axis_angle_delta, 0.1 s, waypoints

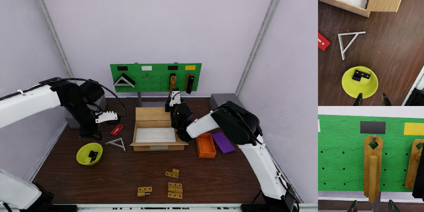R 499 -81 197, 98 3 20, 2 -100 3, 39. L 228 243 189, 8 -17 -98, -95 -32 -2, 24. Camera -162 2 664, 77 0 -63, 0 -100 0

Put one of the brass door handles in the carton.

right position: 0.0 -0.2 1.1; rotation: 0.57 -0.81 0.15 2.4; gripper: 3.7
left position: 0.0 0.0 0.0; rotation: 0.41 -0.66 0.63 0.5; gripper: 2.4
